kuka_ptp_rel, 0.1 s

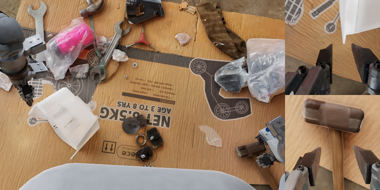R joints -81 75 46 94 -61 -41 -77, 223 -382 70, -1 2 -100, 53 -85 -3, 46. L joints -28 -48 119 -79 -74 42 29, 351 361 166, -29 6 -96, -76 -62 19, 26. Camera 92 -1 1211, 27 1 -96, 5 -100 0

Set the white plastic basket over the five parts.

R: GRIP(47.2)
L: PTP_REL {A1 0.20, A2 0.05, A3 0.10, A4 -0.05, A5 -0.31, A6 -0.09, A7 -0.25}
L: GRIP(26.2)
